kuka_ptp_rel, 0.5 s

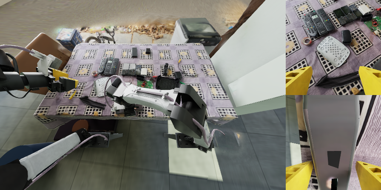R joints 63 130 103 -63 0 -35, 192 81 20, -1 1 -100, 99 15 0, 67. L joints 29 70 69 -63 38 51, 282 355 235, 60 -36 -72, -50 -86 1, 73. Camera 47 -4 555, 42 1 -91, 0 -100 -1

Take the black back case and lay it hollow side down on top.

R: PTP_REL {A1 0.12, A2 -1.14, A3 5.19, A4 -6.26, A5 -0.11, A6 0.12}
R: GRIP(67.7)
L: PTP_REL {A1 0.00, A2 0.00, A3 0.00, A4 -0.01, A5 0.06, A6 0.00}
L: GRIP(74.2)
